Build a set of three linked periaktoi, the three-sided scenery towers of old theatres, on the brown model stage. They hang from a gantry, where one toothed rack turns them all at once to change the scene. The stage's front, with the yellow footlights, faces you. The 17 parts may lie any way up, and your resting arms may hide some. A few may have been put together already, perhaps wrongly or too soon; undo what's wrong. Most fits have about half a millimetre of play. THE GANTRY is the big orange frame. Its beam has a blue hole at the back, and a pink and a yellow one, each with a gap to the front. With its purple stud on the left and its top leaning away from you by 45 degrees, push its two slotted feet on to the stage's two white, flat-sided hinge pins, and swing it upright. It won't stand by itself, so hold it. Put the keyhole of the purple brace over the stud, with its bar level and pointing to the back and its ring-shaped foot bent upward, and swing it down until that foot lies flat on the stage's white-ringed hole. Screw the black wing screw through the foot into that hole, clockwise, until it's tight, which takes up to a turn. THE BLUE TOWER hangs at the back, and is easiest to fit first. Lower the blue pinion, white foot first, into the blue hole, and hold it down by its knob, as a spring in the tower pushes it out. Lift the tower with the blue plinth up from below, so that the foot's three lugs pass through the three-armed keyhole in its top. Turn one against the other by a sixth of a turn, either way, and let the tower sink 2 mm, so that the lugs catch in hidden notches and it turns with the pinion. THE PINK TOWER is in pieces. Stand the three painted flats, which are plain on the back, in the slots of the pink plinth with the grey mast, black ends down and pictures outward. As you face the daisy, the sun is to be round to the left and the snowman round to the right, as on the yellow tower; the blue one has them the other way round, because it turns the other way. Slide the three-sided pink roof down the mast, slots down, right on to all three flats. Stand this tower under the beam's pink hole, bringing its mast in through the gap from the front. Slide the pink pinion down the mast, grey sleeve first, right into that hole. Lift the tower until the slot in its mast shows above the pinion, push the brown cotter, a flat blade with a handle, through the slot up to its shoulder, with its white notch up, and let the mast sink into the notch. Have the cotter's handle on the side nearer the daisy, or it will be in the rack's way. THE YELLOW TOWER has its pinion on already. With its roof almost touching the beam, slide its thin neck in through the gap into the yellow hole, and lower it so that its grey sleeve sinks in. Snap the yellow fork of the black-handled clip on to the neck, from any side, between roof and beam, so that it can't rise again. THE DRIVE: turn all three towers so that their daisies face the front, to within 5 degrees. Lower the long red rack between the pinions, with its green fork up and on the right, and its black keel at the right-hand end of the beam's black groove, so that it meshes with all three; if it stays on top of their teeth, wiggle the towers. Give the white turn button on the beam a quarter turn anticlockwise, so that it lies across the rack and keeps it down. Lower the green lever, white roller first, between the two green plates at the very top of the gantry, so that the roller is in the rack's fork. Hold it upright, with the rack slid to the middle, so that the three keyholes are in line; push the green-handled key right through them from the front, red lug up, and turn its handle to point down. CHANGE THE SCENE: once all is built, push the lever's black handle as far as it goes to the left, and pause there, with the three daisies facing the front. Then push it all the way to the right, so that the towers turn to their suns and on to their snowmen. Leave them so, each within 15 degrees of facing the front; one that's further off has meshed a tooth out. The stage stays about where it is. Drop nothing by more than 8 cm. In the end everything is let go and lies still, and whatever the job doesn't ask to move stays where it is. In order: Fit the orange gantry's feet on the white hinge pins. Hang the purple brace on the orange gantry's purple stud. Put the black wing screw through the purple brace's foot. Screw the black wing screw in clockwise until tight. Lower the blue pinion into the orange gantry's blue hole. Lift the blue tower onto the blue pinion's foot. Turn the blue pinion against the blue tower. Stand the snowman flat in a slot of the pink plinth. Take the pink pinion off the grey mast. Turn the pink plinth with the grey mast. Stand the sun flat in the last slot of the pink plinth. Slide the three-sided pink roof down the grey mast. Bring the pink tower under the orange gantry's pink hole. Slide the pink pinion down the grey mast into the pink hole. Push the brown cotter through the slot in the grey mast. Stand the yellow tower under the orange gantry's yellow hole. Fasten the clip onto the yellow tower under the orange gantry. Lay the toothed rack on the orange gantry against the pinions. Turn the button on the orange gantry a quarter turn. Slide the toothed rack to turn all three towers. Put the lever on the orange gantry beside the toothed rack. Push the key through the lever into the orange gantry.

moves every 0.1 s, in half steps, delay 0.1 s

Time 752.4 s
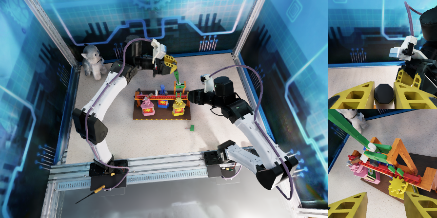C563 R525681359435551557576548544035 L509646374599515501501497400016

L504500498
L504500498
L506504497
L506510497
L506508497
